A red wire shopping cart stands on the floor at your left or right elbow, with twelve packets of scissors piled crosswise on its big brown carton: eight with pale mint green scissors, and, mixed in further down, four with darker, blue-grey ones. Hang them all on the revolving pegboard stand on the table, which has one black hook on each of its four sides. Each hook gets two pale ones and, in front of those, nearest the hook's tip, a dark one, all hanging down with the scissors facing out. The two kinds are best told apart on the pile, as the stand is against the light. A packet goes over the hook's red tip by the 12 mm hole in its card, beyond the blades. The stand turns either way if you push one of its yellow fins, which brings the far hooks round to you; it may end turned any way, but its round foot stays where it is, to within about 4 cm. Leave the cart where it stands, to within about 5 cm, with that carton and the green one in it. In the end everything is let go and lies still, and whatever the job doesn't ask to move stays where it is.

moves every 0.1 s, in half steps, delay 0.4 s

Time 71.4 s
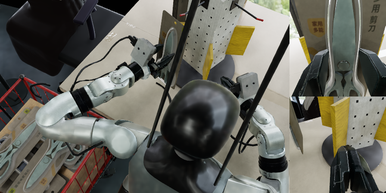C559 R554674370460518590591500541000e580686293 L517659385575505566566501425037e444656328

L504488495
L502494496
hold
hold
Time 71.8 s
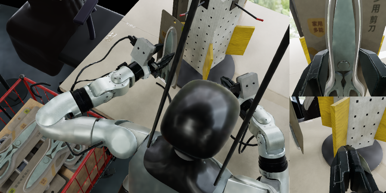C559 R554674370460518590591500541000e580686293 L518658385575503566566500425037e444656328

hold
hold
hold
L503496505
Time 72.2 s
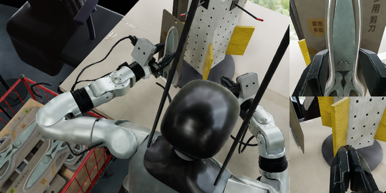C559 R554674370460518590591500541000e580686293 L518658384576502565565501424037e444656328

L505492509
L505494509
L505496511
L506496513
L506498513
